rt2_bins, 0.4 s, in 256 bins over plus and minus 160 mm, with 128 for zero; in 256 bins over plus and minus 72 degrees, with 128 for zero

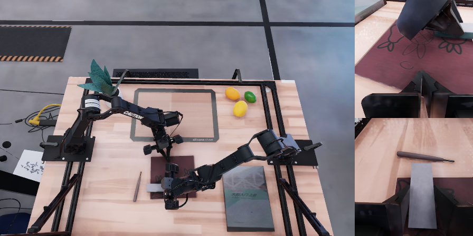R -172 85 30, -2 80 -60, 100 2 0, 33. L -47 52 18, -77 -30 -56, -35 94 -3, 0. Camera -311 10 1001, 43 0 -90, 2 -100 1

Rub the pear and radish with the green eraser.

0 128 115 128 130 127 128 255 128 128 128 128 128 128 255
